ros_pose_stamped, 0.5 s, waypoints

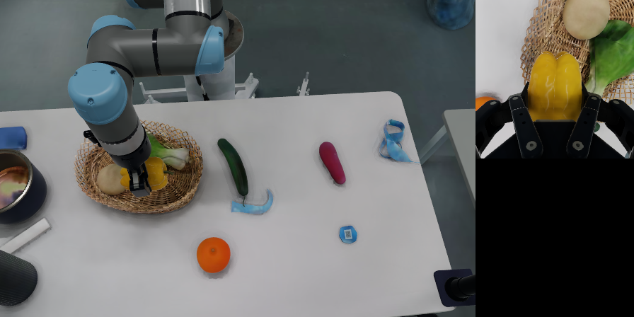R 556 143 131, -1 -1 -100, -82 -58 1, 62. Camera 778 459 856, -42 -19 -89, -41 91 0
pose: {position: {x: 0.5558, y: 0.1434, z: 0.1305}, orientation: {x: 0.888, y: -0.460, z: -0.001, w: 0.006}}
gripper: {position: 0.0624}

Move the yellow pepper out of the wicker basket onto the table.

pose: {position: {x: 0.7040, y: 0.1660, z: 0.0863}, orientation: {x: 0.888, y: -0.459, z: -0.001, w: 0.006}}
gripper: {position: 0.0221}
